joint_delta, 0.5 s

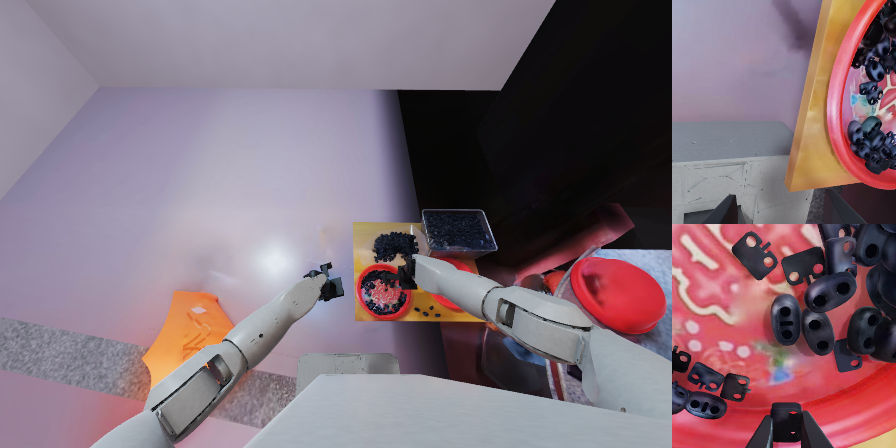R joints -32 -27 84 45 7 -17 38, 455 -237 51, -2 1 -100, 100 2 -2, 13. L joints 9 24 -50 -70 91 36 -29, 397 52 122, 7 -37 -93, 17 -91 38, 38. Torso joints -169. Base. Camera 161 59 1106, 49 0 -87, 0 -100 0

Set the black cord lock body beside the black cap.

R501489487520484473502498 L500500500500500500500501
